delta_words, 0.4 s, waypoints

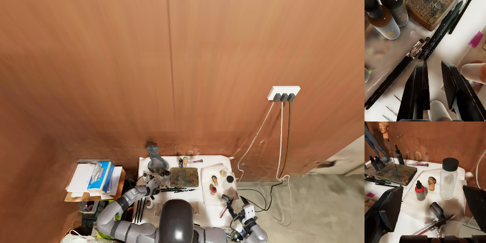R 272 902 223, -36 25 90, 93 6 36, 80. L -148 1008 311, 51 80 32, 62 -9 -78, 18. Camera 1087, 0 76 65, 100 0 0

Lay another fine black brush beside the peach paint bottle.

R tipaway 0 L right 161 down 27 away 9 tipaway 4 cw 27 open 1
